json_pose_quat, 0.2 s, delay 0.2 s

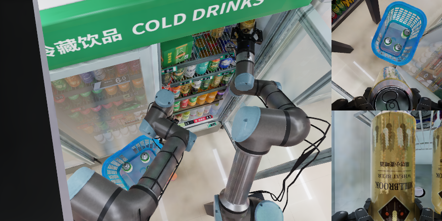R 792 -506 329, 91 -41 0, 41 91 -1, 67. L 529 -41 57, 0 0 -100, 74 67 0, 67. Camera 160 63 1302, 32 -10 -94, -28 -96 0
{"right": {"position": [0.792, -0.506, 0.329], "rotation": [0.692, 0.145, 0.691, -0.151], "gripper": 0.067}, "left": {"position": [0.529, -0.041, 0.057], "rotation": [0.003, -0.404, -0.915, -0.001], "gripper": 0.067}}

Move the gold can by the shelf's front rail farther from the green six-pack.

{"right": {"position": [0.791, -0.507, 0.323], "rotation": [0.692, 0.147, 0.691, -0.150], "gripper": 0.082}, "left": {"position": [0.529, -0.041, 0.058], "rotation": [0.002, -0.405, -0.915, 0.000], "gripper": 0.045}}
